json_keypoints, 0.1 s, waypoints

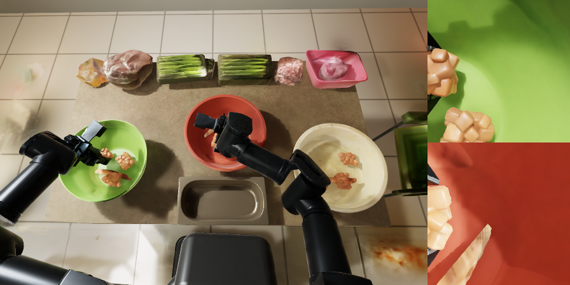R 511 27 27, 5 22 -97, 97 -22 0, 65. L 416 503 36, 19 -12 -97, -57 -82 -1, 43. Camera 147 7 947, 37 4 -93, 6 -100 -2
{"right": {"points": [504.1, -0.4, 144.0, 469.2, 36.1, 27.2, 551.9, 17.2, 27.3]}, "left": {"points": [393.3, 517.4, 152.4, 398.5, 476.7, 35.3, 434.0, 528.3, 35.7]}}

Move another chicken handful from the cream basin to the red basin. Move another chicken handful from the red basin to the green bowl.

{"right": {"points": [504.0, -1.4, 137.8, 462.6, 36.5, 20.8, 558.7, 14.3, 21.2]}, "left": {"points": [392.3, 517.3, 144.1, 392.4, 470.7, 27.0, 436.1, 533.9, 27.1]}}
